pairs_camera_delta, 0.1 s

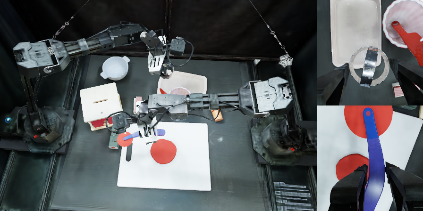R -55 99 868, -19 47 86, -22 -88 43, 24. L 32 -147 929, 42 42 80, -15 91 -40, 55. Camera 958, 1 -43 -90

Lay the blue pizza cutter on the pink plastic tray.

R: position x=-2 y=-45 z=-13 rotation rx=-0.1 ry=-1.1 rz=-1.2 grip=-24 | L: position x=-36 y=-11 z=+12 rotation rx=-0.4 ry=-0.4 rz=-0.4 grip=-41
